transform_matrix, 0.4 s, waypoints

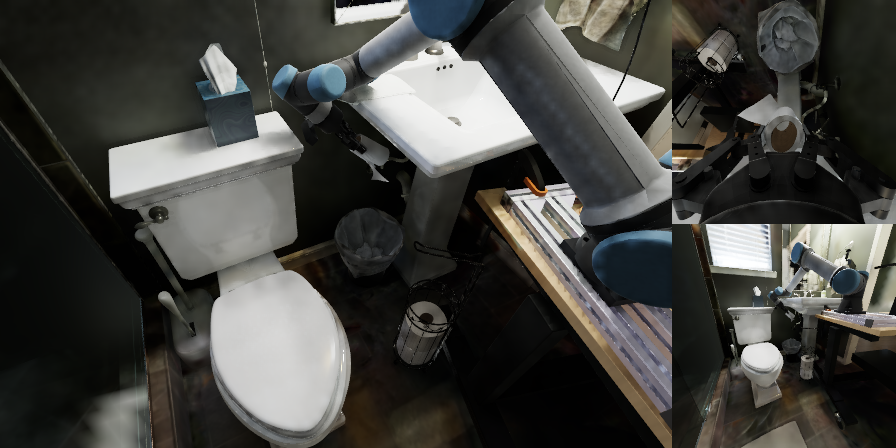R 362 -566 725, -69 -5 -72, 8 -100 -1, 51. Camera 565 273 1275, -11 -68 -72, -99 16 0
matrix: 0.719 0.076 -0.691 0.362 0.061 -0.997 -0.046 -0.566 -0.692 -0.009 -0.722 0.725; gripper: 0.051

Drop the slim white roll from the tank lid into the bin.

matrix: 0.713 0.063 -0.698 0.359 0.053 -0.998 -0.035 -0.575 -0.699 -0.012 -0.715 0.721; gripper: 0.012
